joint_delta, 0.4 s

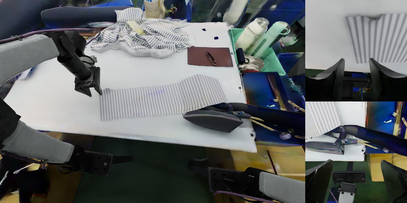R joints -12 86 111 -88 -5 -10, 276 -348 298, 45 0 -89, -1 -100 0, 87. L joints 5 100 74 -62 1 -8, 286 317 76, 4 -1 -100, 23 -97 2, 45. Camera 52 -1 548, 41 10 -91, 12 -99 -5

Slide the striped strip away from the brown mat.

L495508496485495494499
